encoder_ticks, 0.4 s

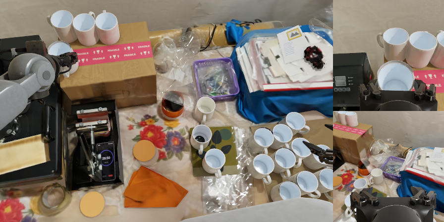R joints 41 -54 -65 124 55 -33 -51, 296 -443 368, 73 32 -60, 40 -92 0, 89. L joints 126 47 -79 -86 -127 19 -31, 718 265 343, 74 -1 -67, -5 -100 -4, 77. Camera 110 17 1087, 42 -7 -91, -18 -98 0
2513,1437,1309,3462,2677,1669,1462,89,3481,2583,1151,1066,602,2260,1693,77

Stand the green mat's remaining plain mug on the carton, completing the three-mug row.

2513,1437,1309,3462,2677,1669,1462,89,3483,2586,1153,1071,604,2264,1696,89
